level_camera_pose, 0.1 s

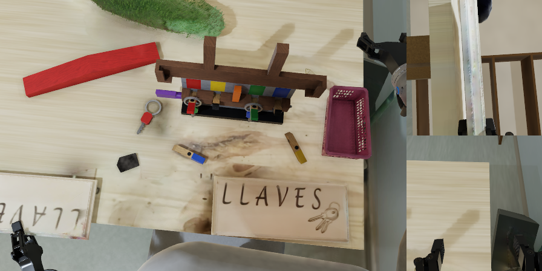R 364 668 392, 5 56 83, 100 -3 -4, 72. L -393 820 29, -41 0 91, 0 -100 0, 17. Camera 841, 0 96 27, 100 0 0
R591667348505556583600497496072 L402705257459500591500400500017

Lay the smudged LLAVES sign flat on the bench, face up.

L402706257459500591500400499000
